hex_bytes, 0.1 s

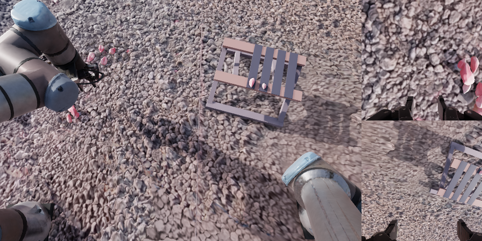R 523 346 332, -4 88 47, -100 -1 -5, 87. L -325 672 378, 0 100 -1, -94 0 -35, 39. Camera 764, 1 94 34, 100 -1 0

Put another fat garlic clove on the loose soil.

8008008008008008000008268A58327FD80B7BF8D1
